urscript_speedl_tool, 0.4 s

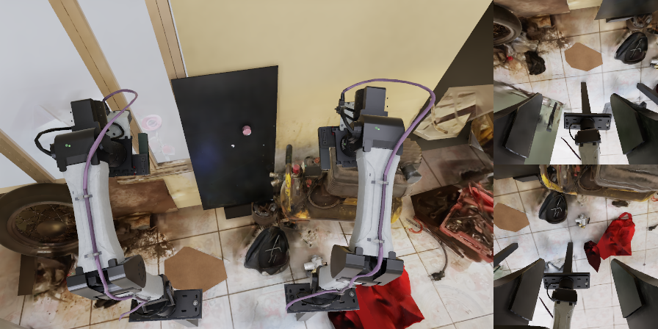R 230 661 426, -1 88 47, 100 -1 4, 87. L -320 658 410, -5 86 50, 100 2 6, 87. Camera 1443, -2 84 54, 100 2 0

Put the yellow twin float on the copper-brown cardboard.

speedl(in_tool([-0.066, 0.015, 0.063, -0.01, 0.09, -0.01]), a=5) # right
rq_move(0) # right
speedl(in_tool([-0.066, -0.012, 0.058, 0.01, 0.06, 0.02]), a=5) # left
rq_move(0) # left
